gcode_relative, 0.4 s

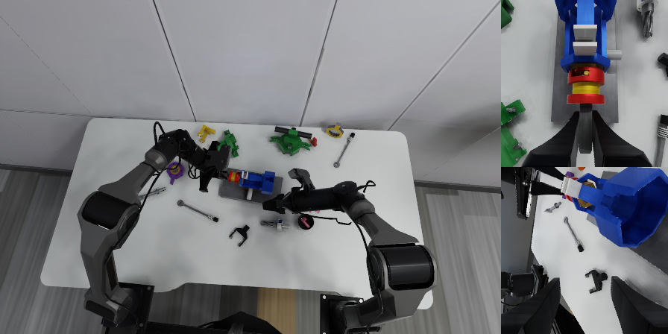R 284 -92 124, 1 82 -57, 28 -55 -79, 52. L 383 64 87, -7 -49 -87, -99 13 0, 12. Camera 58 -45 958, 38 3 -92, 5 -100 -1

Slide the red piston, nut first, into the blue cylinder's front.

T1 G91 G1 X0.0 Y0.0 Z0.0 A0.0 B0.0 C0.0 S52.3
T2 G91 G1 X-1.2 Y-10.4 Z0.0 A0.0 B0.0 C0.0 S0.0
